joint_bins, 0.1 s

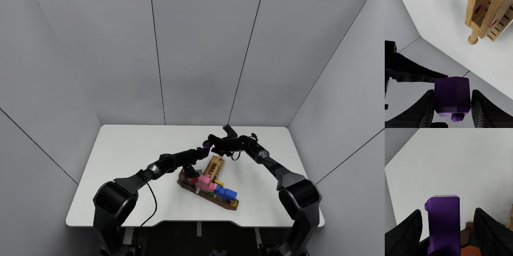R joints 24 108 -83 37 35 22, 429 -42 192, 42 58 -70, -22 -69 -69, 48. L joints -29 102 -63 77 -18 60, 395 -9 185, 54 -69 -49, 20 67 -72, 34. Camera -101 59 970, 63 -2 -77, 0 -100 2

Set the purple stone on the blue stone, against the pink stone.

128 128 128 128 128 128 124 128 128 128 128 128 128 0
